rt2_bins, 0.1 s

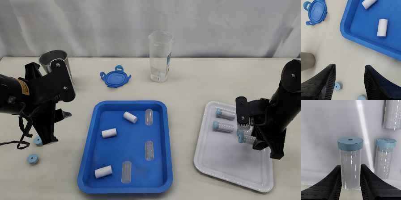R 306 -293 47, -1 2 -100, 98 -20 -1, 22. L 324 186 155, 56 -15 -81, -80 -33 -49, 36. Camera 19 -16 506, 68 0 -73, 1 -100 1

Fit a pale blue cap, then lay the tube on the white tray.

0 128 128 125 128 128 128 255 126 133 127 132 132 127 162
